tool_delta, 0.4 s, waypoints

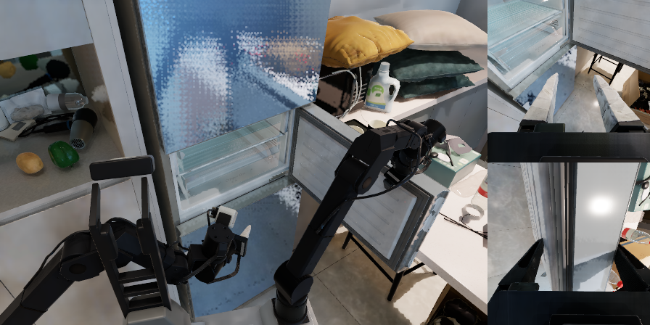R 463 685 770, 22 87 44, 76 -43 48, 92. L -15 712 604, 37 27 89, 92 1 -38, 51. Camera 709, 0 63 77, 100 0 0

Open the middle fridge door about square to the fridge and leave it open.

R500506477500500500509 L500500500500500500501
